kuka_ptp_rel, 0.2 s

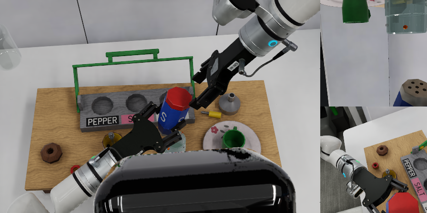R joints 85 52 -166 -74 -27 -61 126, 352 -64 364, -6 54 -84, 96 -21 -20, 60. L joints -8 -118 119 52 21 63 -211, 345 -13 279, 53 -83 19, 85 53 -1, 48. Camera -26 35 971, 50 -4 -87, -7 -100 0

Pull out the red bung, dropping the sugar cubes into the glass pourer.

R: PTP_REL {A1 -1.07, A2 3.77, A3 3.20, A4 -0.03, A5 -4.20, A6 2.44, A7 4.30}
R: GRIP(60.6)
L: GRIP(3.6)
